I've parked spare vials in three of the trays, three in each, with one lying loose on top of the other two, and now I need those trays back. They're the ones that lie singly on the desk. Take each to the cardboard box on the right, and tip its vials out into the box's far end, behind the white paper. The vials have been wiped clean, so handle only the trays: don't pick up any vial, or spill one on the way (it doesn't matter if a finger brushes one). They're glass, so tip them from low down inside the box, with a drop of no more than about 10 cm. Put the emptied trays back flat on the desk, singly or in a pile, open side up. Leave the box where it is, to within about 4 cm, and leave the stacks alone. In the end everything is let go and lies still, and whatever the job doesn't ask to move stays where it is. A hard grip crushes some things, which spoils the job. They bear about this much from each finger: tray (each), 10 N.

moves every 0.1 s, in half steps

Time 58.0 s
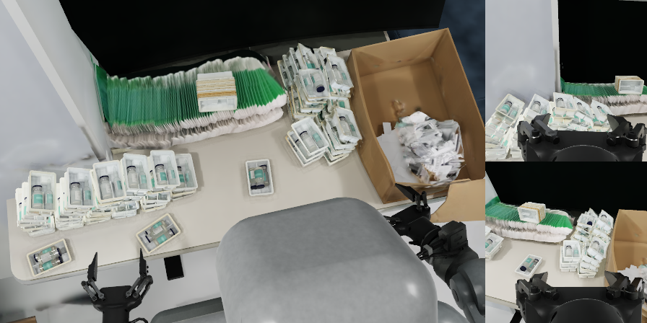C567 R577779353465557574590499543090e618717207 L439780327494526596600499507090e451731166

L500508502496508499500
L499518504490516500500
L496528509484524501500
L498534514482530501500
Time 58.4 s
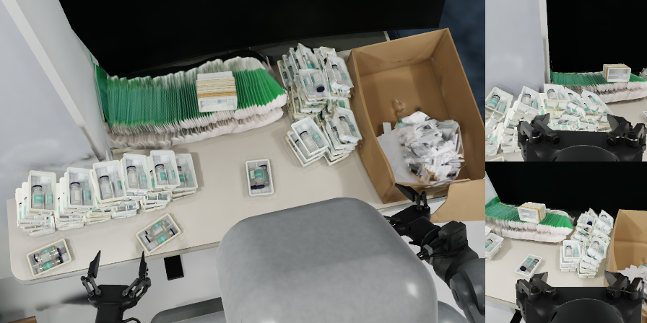C567 R577779353465557574590499543090e618717207 L440785327505533594600498496090e442732168

L493534515481532505500
L491538515481532507500e393510544
L493536517481532507500e393508552
L495540517481532507500
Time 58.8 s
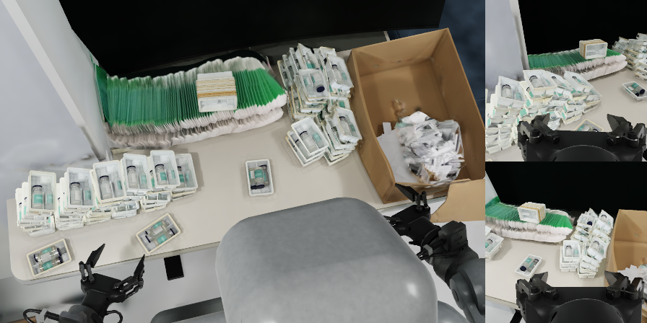C567 R577779353465557574590499543090e618717207 L441794330528549583595498470090e419734178

L494538519482532509500
L494542519480532509500
L498542520480534509500
L496544520482534511500
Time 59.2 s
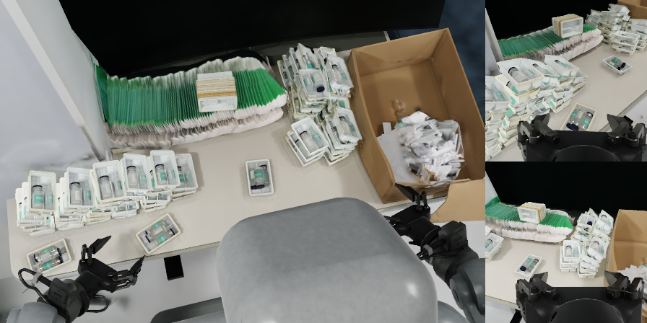C567 R577779353465557574590499543090e618717207 L442802332541560568586498450090e401735192

L496546520483532513500
L498548520483532513500
L500548522483530513500
L500546524485528514500e458506596
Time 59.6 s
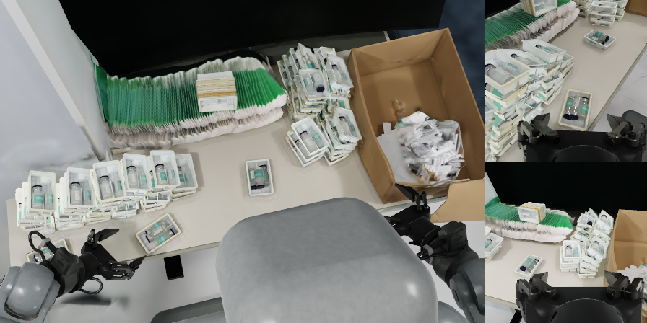C567 R577779353465557574590499543090e618717207 L444813336550573547571498429090e387735213

L504542523490524512500e476514579
L503536519492520511500
L505528515493514507500
L502520513495508505500
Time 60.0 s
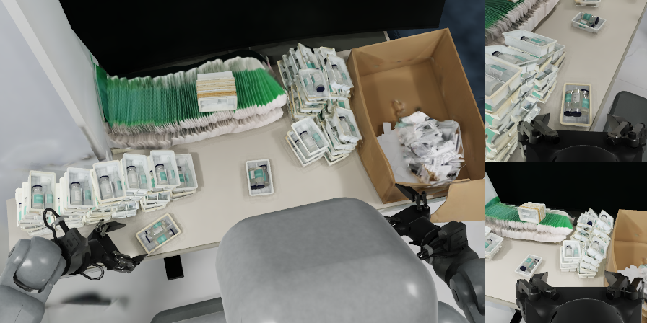C567 R577779353465557574590499543090e618717207 L445820338550579536561498421090e384739225

L504516509497506504500
L507514507
L507514505500502500500
L505514505498504502500
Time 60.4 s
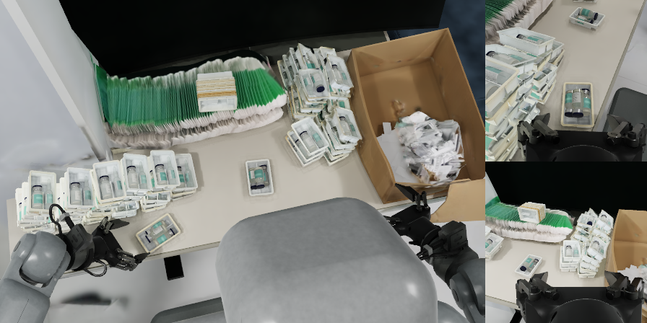C567 R577779353465557574590499543090e618717207 L446823340550580534559498419090e385741228

L505514505
L505512507500502502500
L504510503e496498511
L504504501e494494509
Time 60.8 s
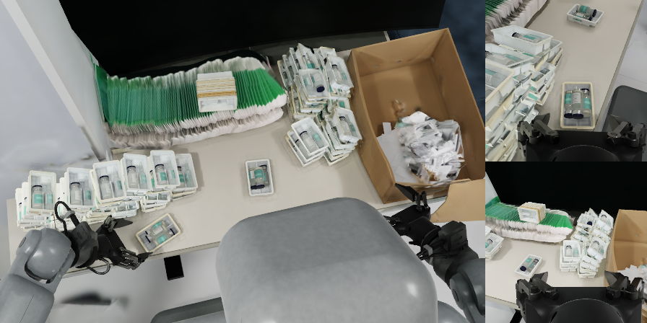C567 R577779353465557574590499543090e618717207 L447825340550580533557498418090e385742230

hold
hold
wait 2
R504502501e504496503
R516506503499500494500e513486508
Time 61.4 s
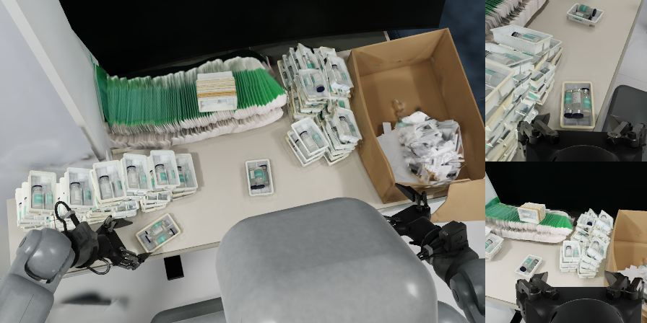C567 R577779353465557575590499543090e619716207 L447825340550580533557498418090e385742231

R535512506499500486500e529470519
R549514511498498477500e543454532
R558516517499496471500e555442544
R561514525500492467500e564432562
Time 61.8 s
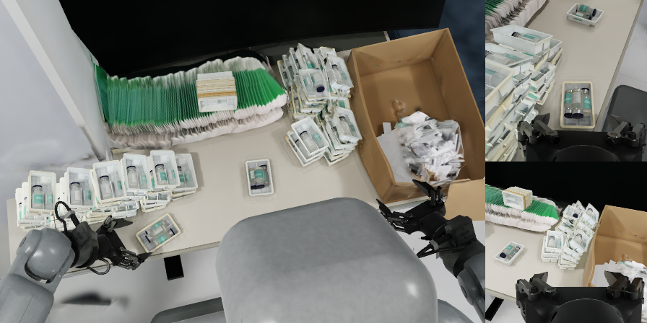C567 R588781356475562575589484543090e627707214 L447825340550580533557498418090e385742231

R561514533500490465500e569424579
R553508546502488464500e570422598
R534506559504484466500e568424618
R508504570508480469500e563432637
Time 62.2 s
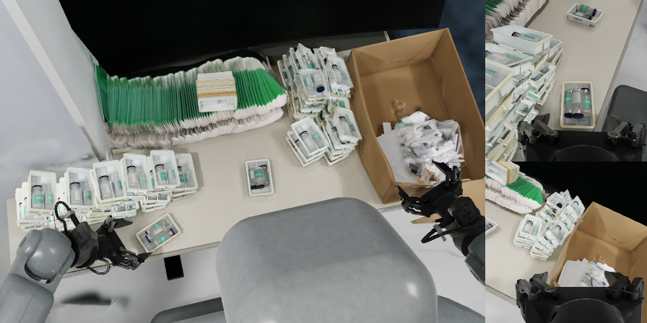C567 R598781365485564575581464546090e639694229 L447825340550580533557498418090e385742231

R482506580509478471500e554446654
R446512584512476480500e541466666
R412520584514476488500e529488676
R383532574513476494500e515514679
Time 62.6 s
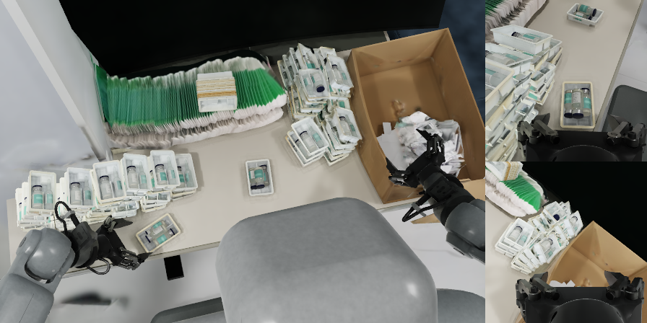C567 R589780385485557581567445551090e647688264 L447825340550580533557498418090e385742231

R353542563512478502500e499542677
R333548547512482512500e484570666
R319556524508486522500e470596647
R320562504505492527500e457618624
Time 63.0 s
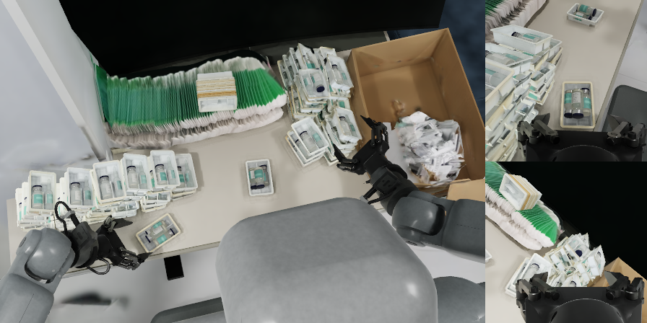C567 R560787395473546585567446551090e644701293 L447825340550580533557498418090e385742231

R325560489502500533500e448634598
R338562473500508536500e438648572
R355562458495514538500e431652543
R376566445489520537500e428650514
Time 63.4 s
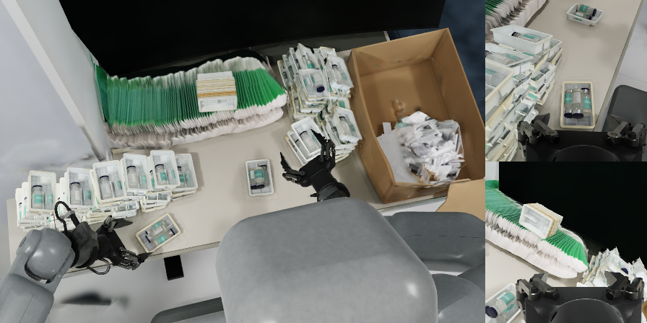C567 R534798391471538588582463543090e633728306 L447825340550580533557498418090e385742231

R397564441485526536500e424644491
R416564436484528534500e426634470
R437564434483530529500e427620456
R455562431481532525500e432604447
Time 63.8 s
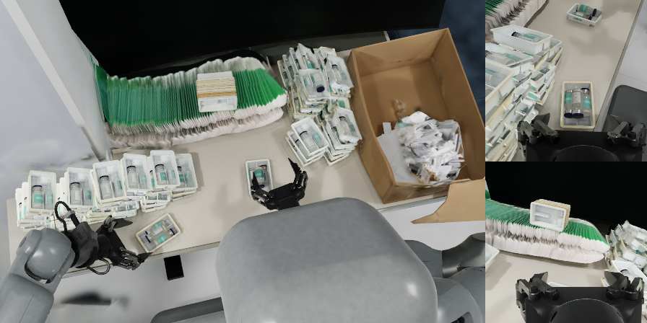C567 R522810380482541589595485526090e619752301 L447825340550580533557498418090e385742231

R465556433480530521500e437586444
R474552439481526517500e445570445
R483542448485522514500e456552451
R489532459488518508500e466538461
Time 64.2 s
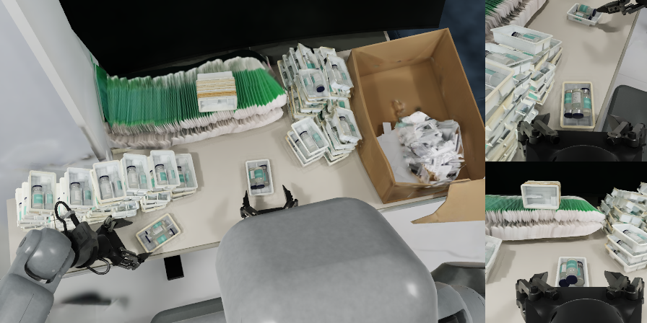C567 R520819370492549587599496511090e611764292 L447825340550580533557498418090e385742231

R490518474493510505500e478522476
R492508488e490510490
R496502497
hold
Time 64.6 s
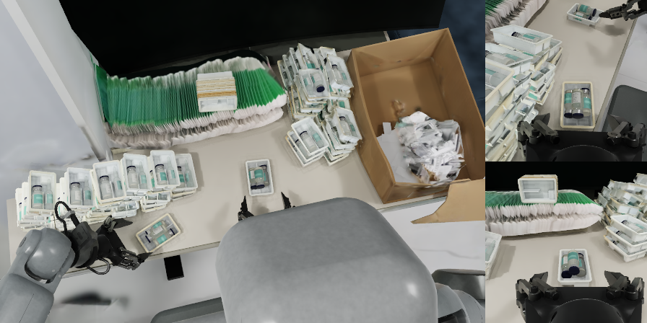C567 R519821366495551586600498507090e608767289 L447825340550580533557498418090e385742231

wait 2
R498500500500500502495
R498500500500500500495
R500500500500500500495
R500500500500500500495
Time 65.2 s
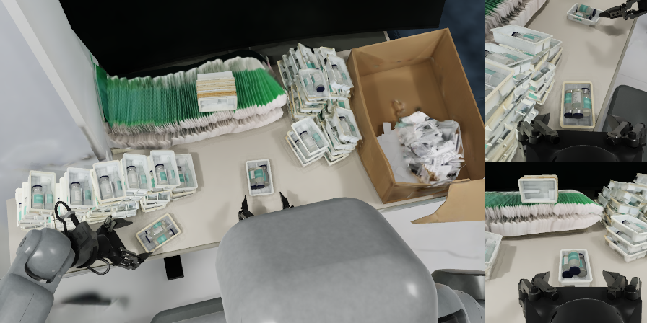C567 R519821366495551586600498507085e608767289 L447825340550580533557498418090e385742231

R500500500500500500495
R500500500500500500495
R500500500500500500495
R500500500500500500495
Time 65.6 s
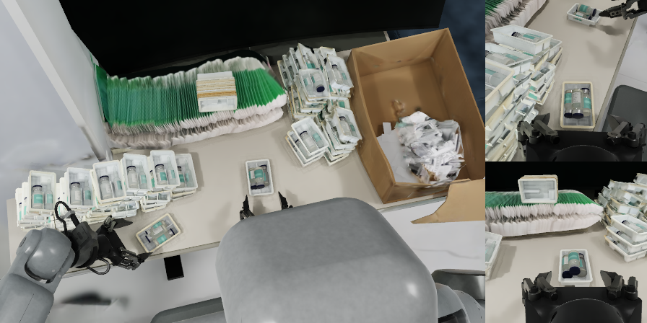C567 R519821366495551586600498507078e608767289 L447825340550580533557498418090e385742231

hold
hold
hold
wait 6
R499510514 L509512508500500500495
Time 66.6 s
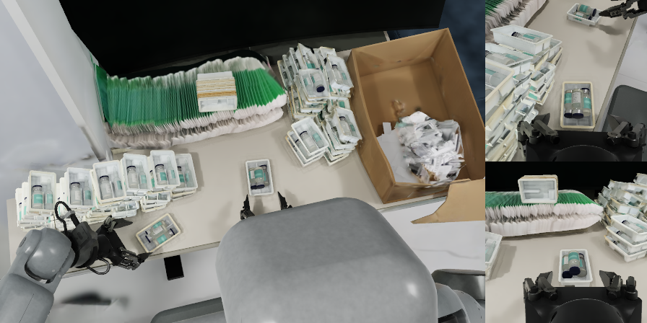C567 R519821366495551586600498507075e608767289 L447825340550580533557498418090e385742231

R497520530 L520526514500500500495
R496526544 L531536518498500498495
R496524546 L529538517498500500495
R497522540e486510498 L524534514500500500495
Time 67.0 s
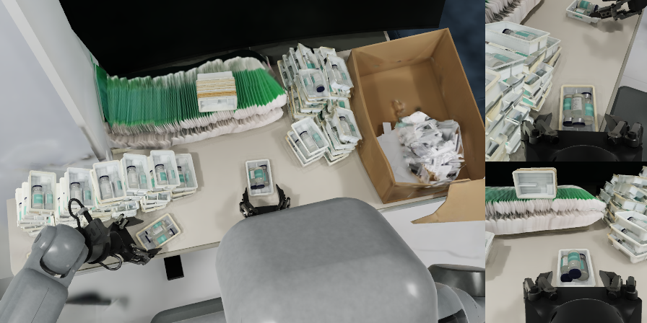C567 R518826373495552586600498507075e606767291 L452831344550580533557498418084e388748234

R498512524e491508492 L515520509500500500495
R499512516 L509514506500500500495
R497514516 L509510508500500500495
R496512520 L509510504
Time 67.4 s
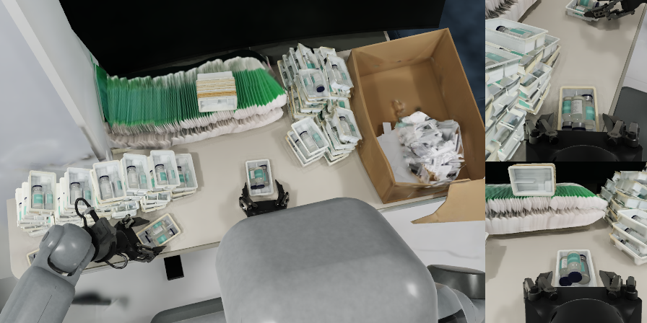C567 R518830378495551586600498507075e604769291 L454835345550580533557498418077e390751236

R497508518 L508508503
R496506513 L506508503
R498506512 L507508505
R496506511 L505506505
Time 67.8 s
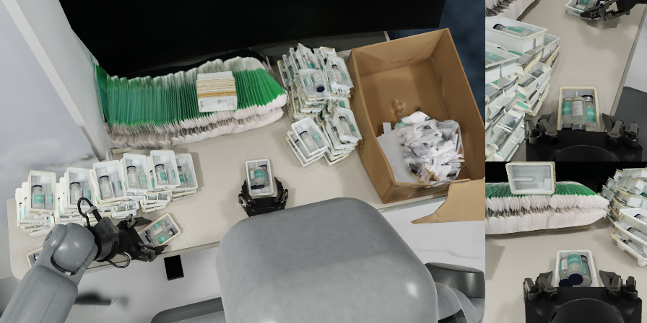C567 R518831380495551586600498507075e603769292 L455837346550580533557498418076e391752237

R498506514 L508506503
R496504511 L506506503
R499500508 L506504501e495496505
R497500504 L502500502e495494505
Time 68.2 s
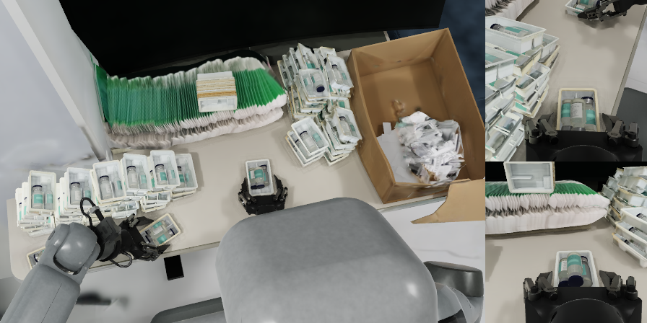C567 R517832382495551586600498507075e602769292 L456837346550580533557498418076e391752238

hold
hold
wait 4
R500500500500500500495 L500500500500500500495
R500500500500500500495 L500500500500500500495
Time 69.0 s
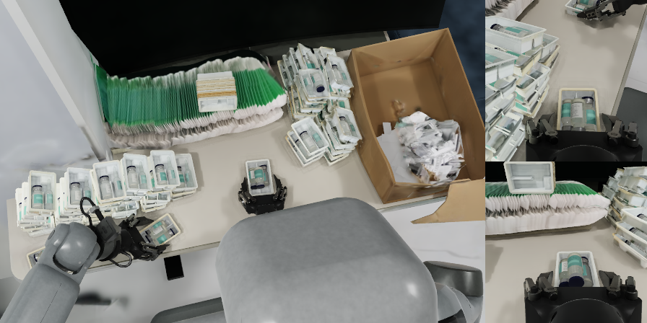C567 R517832382495551586600498507074e602769293 L456837346550580533557498418075e391752238

R500500500500500500495 L500500500500500500495
R500500500500500500495 L500500500500500500495
R500500500500500500495 L500500500500500500495
R500500500500500500495 L500500500500500500495
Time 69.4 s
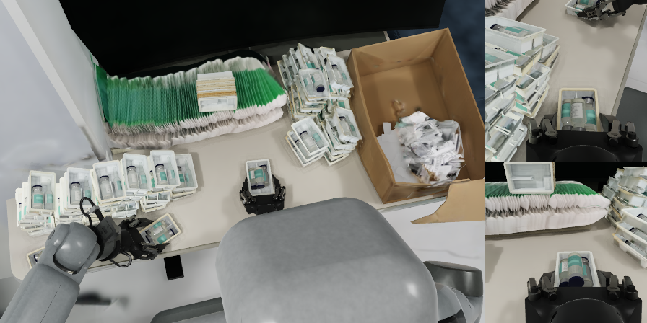C567 R517832382495551586600498507067e602769293 L456837346550580533557498418068e391752238

R500500500500500500495 L500500500500500500495
R500500500500500500495 L500500500500500500495
R500500500500500500495 L500500500500500500495
R500500500500500500495 L500500500500500500495
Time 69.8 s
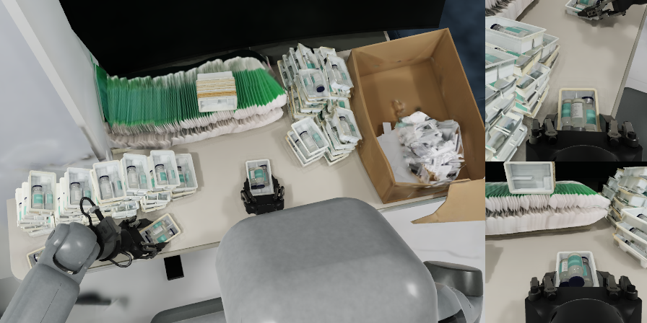C567 R517832382495551586600498507060e602769293 L456837346550580533557498418062e391752238

L500500500500500500495
hold
hold
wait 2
R506492503 L502494500
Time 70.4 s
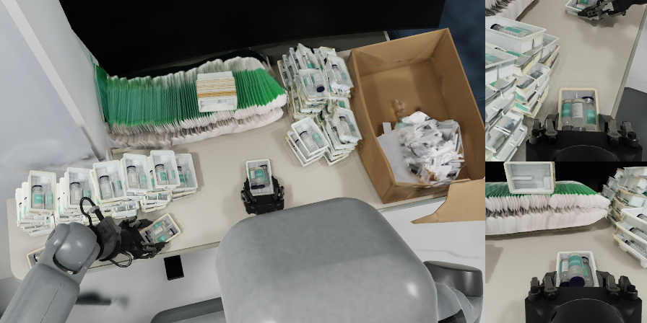C567 R517832382495551586600498507060e602769293 L456837346550580533557498418060e391752238

R509484506 L504488501
R520470514 L506478501
R533464520 L508472503
R533464520 L508472503
